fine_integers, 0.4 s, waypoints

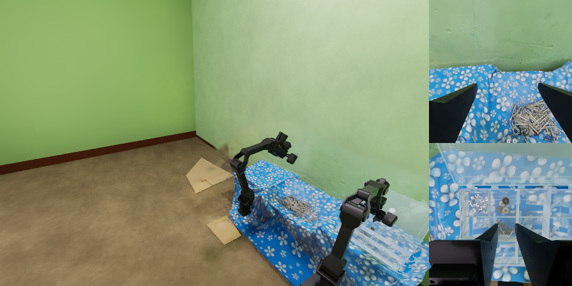R 410 -228 157, 39 1 -92, 2 -100 -1, 24. L 354 285 294, 78 1 -62, 1 -100 0, 86. Camera -707 -548 917, 47 80 -37, 86 -51 0
41041,-22834,15737,-30682,-232,-6245,2434,35431,28470,29393,-28250,-141,-13591,8600

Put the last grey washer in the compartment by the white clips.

done
